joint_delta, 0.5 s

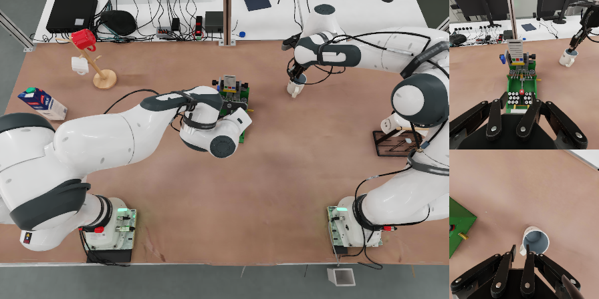R joints 6 30 15 -100 -7 128 -8, 625 -314 137, 0 1 -100, 52 -85 -1, 28. L joints -102 16 40 -125 56 150 -104, 373 3 208, 67 -9 -74, -12 -99 0, 60. Camera -88 20 1054, 35 1 -94, 0 -100 -1

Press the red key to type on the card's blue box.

R502505500501490503512499 L500497500498501500500501
